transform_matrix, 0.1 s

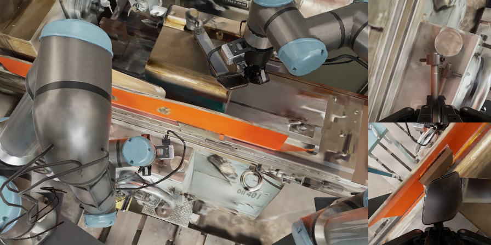R 344 -149 506, 0 0 -100, 91 41 0, 0. L 245 136 178, 31 1 -95, -95 -6 -31, 12. Camera -177 20 1315, 43 0 -90, 1 -100 1
right matrix: -0.409 0.912 -0.001 0.344 0.912 0.409 -0.005 -0.149 -0.004 -0.003 -1.000 0.506; gripper: 0.000
left matrix: 0.059 -0.950 0.306 0.245 -0.998 -0.057 0.015 0.136 0.004 -0.307 -0.952 0.178; gripper: 0.012

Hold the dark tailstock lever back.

right matrix: -0.411 0.912 -0.003 0.344 0.912 0.411 -0.005 -0.149 -0.003 -0.004 -1.000 0.506
left matrix: -0.109 -0.938 0.328 0.268 -0.994 0.103 -0.037 0.140 0.001 -0.330 -0.944 0.169; gripper: 0.000
